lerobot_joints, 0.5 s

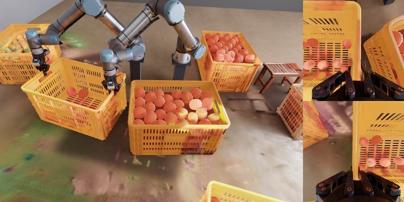R joints 14 -49 84 -129 -84 -60, 329 -855 301, 12 -3 -99, 27 96 0, 16. L joints 34 -51 87 -125 -90 -40, 489 -297 300, -1 0 -100, 28 96 0, 36. Camera 1460 4 1199, -72 -2 -70, -6 100 3
{"right_j1.pos": 13.9, "right_j2.pos": -48.6, "right_j3.pos": 84.2, "right_j4.pos": -128.6, "right_j5.pos": -84.2, "right_j6.pos": -59.5, "right_grip.pos": 19, "left_j1.pos": 33.6, "left_j2.pos": -50.7, "left_j3.pos": 86.6, "left_j4.pos": -125.1, "left_j5.pos": -90.2, "left_j6.pos": -39.7, "left_grip.pos": 41}

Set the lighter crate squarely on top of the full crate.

{"right_j1.pos": 13.8, "right_j2.pos": -48.6, "right_j3.pos": 83.9, "right_j4.pos": -128.2, "right_j5.pos": -84.2, "right_j6.pos": -59.5, "right_grip.pos": 0, "left_j1.pos": 33.6, "left_j2.pos": -50.9, "left_j3.pos": 86.5, "left_j4.pos": -124.8, "left_j5.pos": -90.2, "left_j6.pos": -39.7, "left_grip.pos": 41}
